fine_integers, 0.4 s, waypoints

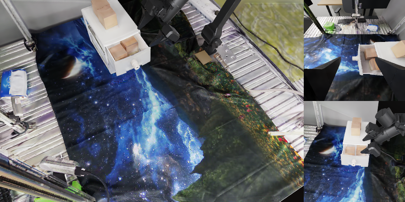R 351 2 295, 75 1 -67, 0 -100 -2, 86. Camera 614 505 895, -23 -39 -89, -88 47 3
35059,227,29548,-28516,125,-12749,8600

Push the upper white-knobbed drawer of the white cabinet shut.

37078,2158,27150,-29174,823,-11101,8600
